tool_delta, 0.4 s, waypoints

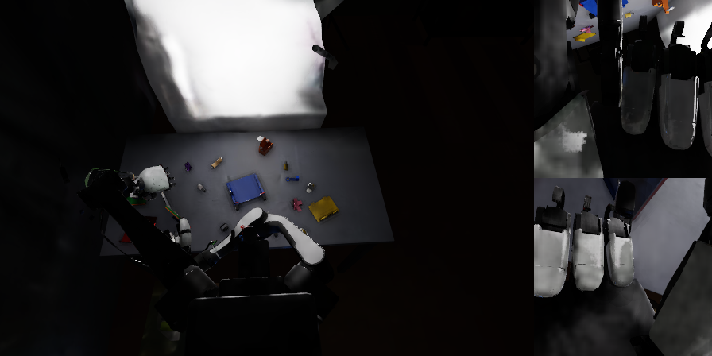R -319 1079 389, 25 4 97, 44 -89 -8, 65, tips 37 119 72, 41 28 80, 24 76 9, 40 74 -4, 55 73 -17. L -411 1059 520, 13 96 -23, 87 0 50, 30, tips 32 -98 73, 32 -42 75, 19 -71 12, 33 -72 -1, 47 -71 -13. Camera 1194, 1 88 48, 100 -1 0

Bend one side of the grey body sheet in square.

R500500500500500500497t500501500i500499500 L511498544499499500516t499495501i500504501
